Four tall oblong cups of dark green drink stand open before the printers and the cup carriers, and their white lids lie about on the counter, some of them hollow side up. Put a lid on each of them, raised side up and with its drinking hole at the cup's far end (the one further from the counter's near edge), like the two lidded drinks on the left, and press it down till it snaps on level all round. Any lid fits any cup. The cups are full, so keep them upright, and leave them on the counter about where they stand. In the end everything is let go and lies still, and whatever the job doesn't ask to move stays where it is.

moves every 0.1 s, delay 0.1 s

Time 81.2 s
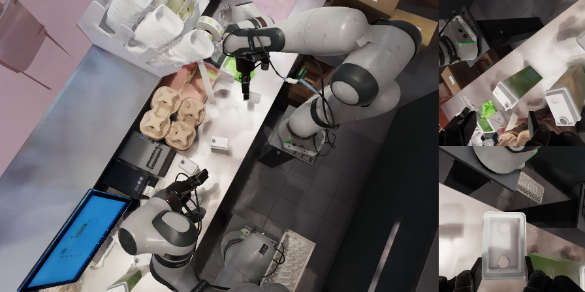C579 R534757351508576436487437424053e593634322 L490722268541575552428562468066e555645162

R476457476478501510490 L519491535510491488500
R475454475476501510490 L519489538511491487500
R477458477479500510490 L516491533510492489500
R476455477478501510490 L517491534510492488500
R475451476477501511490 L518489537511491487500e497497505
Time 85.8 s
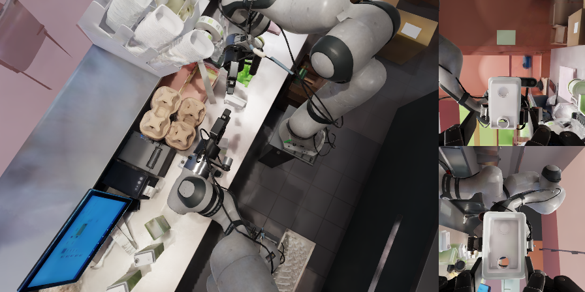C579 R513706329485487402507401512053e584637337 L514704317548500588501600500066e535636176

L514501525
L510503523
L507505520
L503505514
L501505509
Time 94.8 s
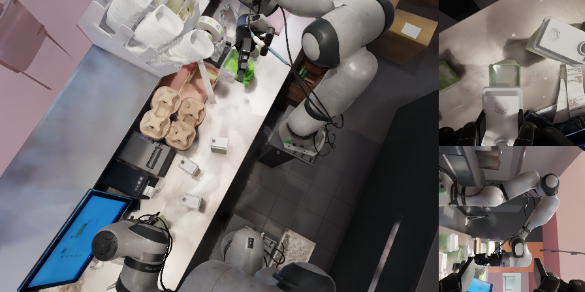C579 R524706348485488402507401511074e582639347 L437750218500600500418500442040e543637187

L504502494
L508503489
L509503488
L511506488
L511507488500502500490
L511507489
L511506489
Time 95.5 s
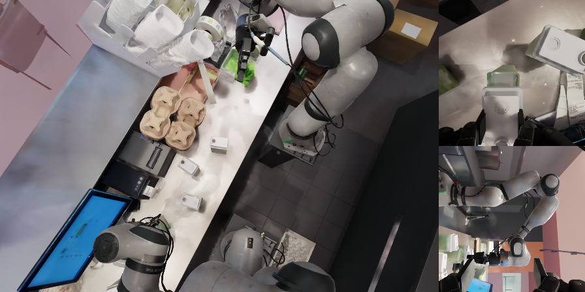C579 R524706348485488402507401511074e582639347 L439752215502600498419500441040e543637187

L509504491
L508505492
L507506494501503501490
L506507495501503501490
L505505496501503501490
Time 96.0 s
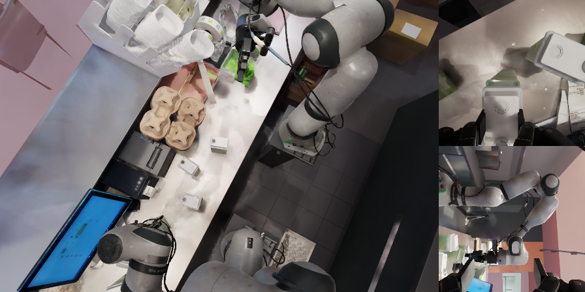C579 R524706348485488402507401511074e582639347 L440755214502600497419500441040e544637187

L505503497
L504502497
L504501497
L504500498
L504500498
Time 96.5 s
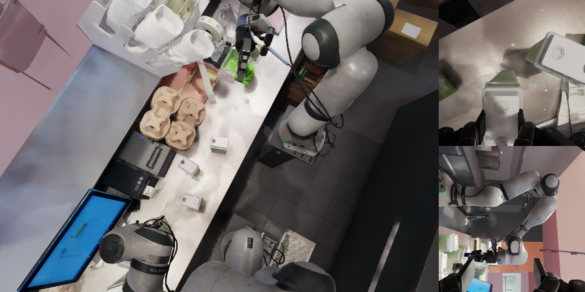C579 R524706348485488402507401511074e582639347 L440756213501600497419499442040e544637187

L504500498
L503499498
L503499499
L502498501
L501499502
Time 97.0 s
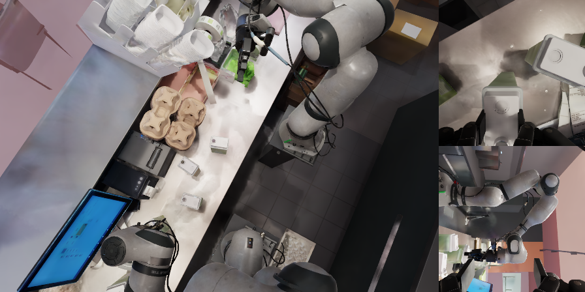C579 R524706348485488402507401511074e582639347 L441756212501600498418499443040e545637187

L501499503
L501500503
L500501503
L500501502
hold
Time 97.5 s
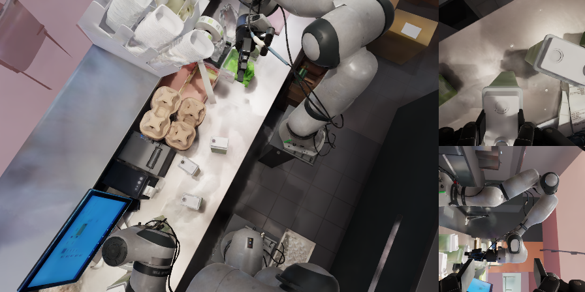C579 R524706348485488402507401511074e582639347 L441755212500600498417499444040e546637186

hold
L500503501
L500506501
L500508501
L499510502
L499511502
L499512502
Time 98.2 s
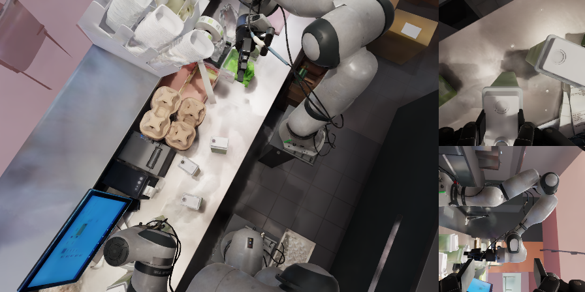C579 R524706348485488402507401511074e582639347 L442757212500600498417499444040e545637186

L501518501500499498490
L504525500500499496490
L508532499499499494490
L511537498499499493490
L511536497499499494490
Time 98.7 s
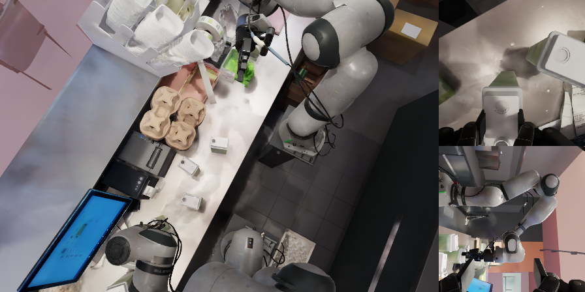C579 R524706348485488402507401511074e582639347 L441760213500600499418499443040e544637187

L500500500500500500490
L500500500
L499496500
L499496500
L499496500
L499496500500500499527
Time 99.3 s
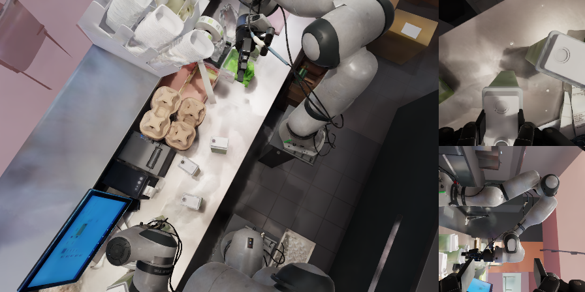C579 R524706348485488402507401511074e582639347 L441760213499600499418499443040e543637187

L499495500500500499527
L499494500500500499527
L500493501500500499520
L501490500500500499511
L502486500
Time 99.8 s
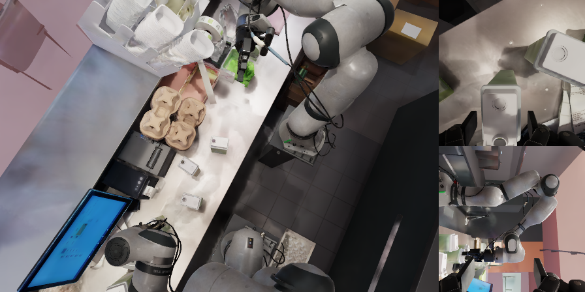C579 R524706348485488402507401511074e582639347 L440759213499600499418499443067e544637186

L502475500
L502465500
L504458499
L506456498
L509461496
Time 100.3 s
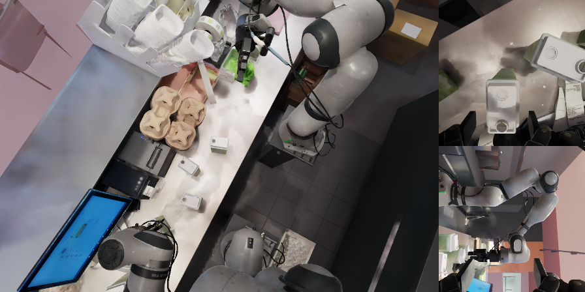C579 R524706348485488402507401511074e582639347 L440748213499600499418499443067e549639185

L511466495
L511475494
L510480495
L507488496
L504493497
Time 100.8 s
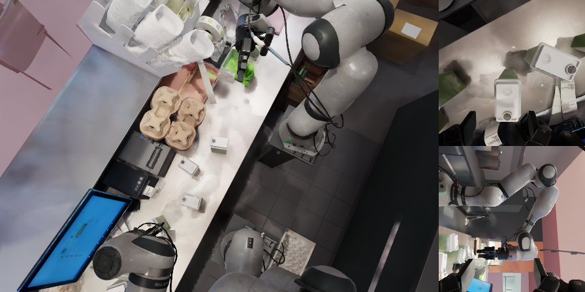C579 R524706348485488402507401511074e582639347 L443738212499600500418499443067e557641184

L502497498
L502499498
L502499498
L502499498
L501499498
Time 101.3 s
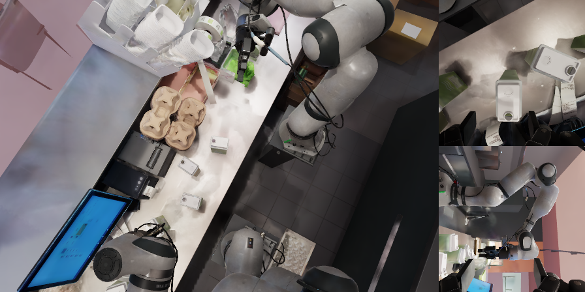C579 R524706348485488402507401511074e582639347 L444738211499600500418499443067e558642184

L500498499
L499499499
hold
hold
hold
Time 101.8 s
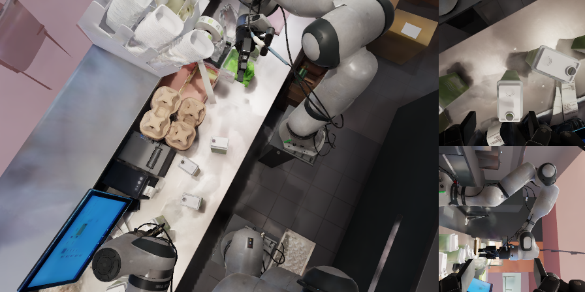C579 R524706348485488402507401511074e582639347 L444738211500600499418500443067e558642184

hold
hold
hold
hold
hold
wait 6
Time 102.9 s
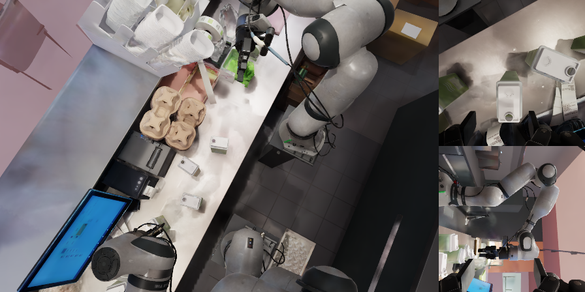C579 R524706348485488402507401511074e582639347 L444738211500600499418500443067e557642184

done
